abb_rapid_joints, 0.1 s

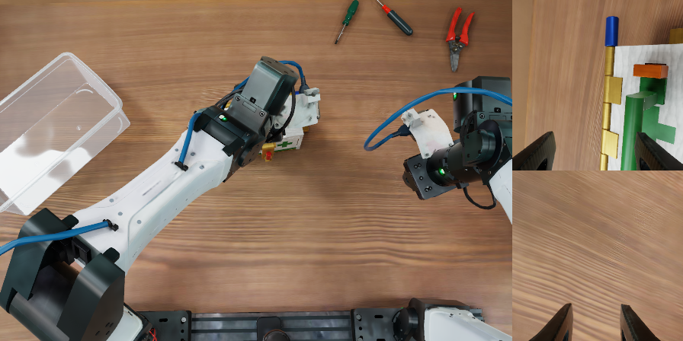R joints -3 78 61 -65 -4 -25, 253 -254 146, 16 7 -98, 37 -93 -1, 30. L joints -38 101 73 -22 -13 53, 396 2 155, 64 -19 -74, -77 -16 -62, 50. Camera 62 27 786, 31 0 -95, -2 -100 0
T_ROB_R: MoveAbsJ [-2.8,78.0,61.5,-64.7,-4.3,-25.2], vmax, fine, tool0;
T_ROB_R: g_MoveTo 29.8;
T_ROB_L: MoveAbsJ [-37.8,100.6,72.5,-22.1,-13.3,53.0], vmax, fine, tool0;
T_ROB_L: g_MoveTo 49.9;

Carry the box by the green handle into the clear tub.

T_ROB_R: g_MoveTo 30.1;
T_ROB_L: MoveAbsJ [-37.7,103.3,69.8,-20.3,-12.8,53.5], vmax, fine, tool0;
T_ROB_L: g_MoveTo 50.4;
